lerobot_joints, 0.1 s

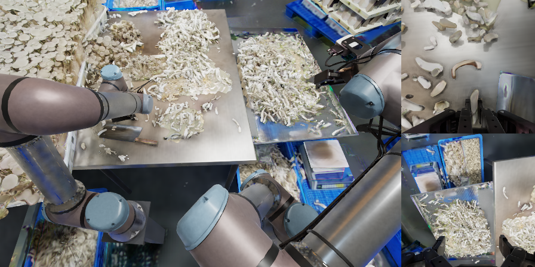R joints 44 -126 110 -94 -71 -40, 374 -375 428, 47 -1 -88, 3 100 0, 88. L joints 85 -72 122 -139 -90 -93, 494 389 16, 0 0 -100, -100 3 0, 13. Camera -109 2 931, 50 3 -87, 6 -100 0
{"right_j1.pos": 43.9, "right_j2.pos": -125.7, "right_j3.pos": 109.8, "right_j4.pos": -94.2, "right_j5.pos": -71.0, "right_j6.pos": -40.4, "right_grip.pos": 100, "left_j1.pos": 84.5, "left_j2.pos": -72.2, "left_j3.pos": 121.7, "left_j4.pos": -139.2, "left_j5.pos": -90.5, "left_j6.pos": -93.2, "left_grip.pos": 15}

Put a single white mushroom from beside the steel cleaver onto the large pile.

{"right_j1.pos": 43.9, "right_j2.pos": -125.7, "right_j3.pos": 109.8, "right_j4.pos": -94.2, "right_j5.pos": -71.0, "right_j6.pos": -40.4, "right_grip.pos": 100, "left_j1.pos": 84.5, "left_j2.pos": -72.9, "left_j3.pos": 121.4, "left_j4.pos": -138.3, "left_j5.pos": -90.5, "left_j6.pos": -93.2, "left_grip.pos": 15}
